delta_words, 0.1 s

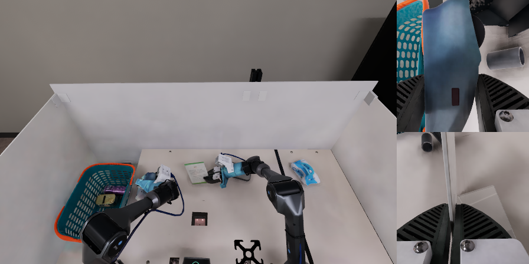R 17 871 546, -89 46 3, 13 20 97, 3. L -248 825 467, -54 71 46, 78 62 -6, 44. Camera 1074, -2 71 70, 100 3 0

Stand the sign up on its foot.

R right 3 down 23 near 7 tipnear 2 tipright 1 close 3 L right 0 close 44
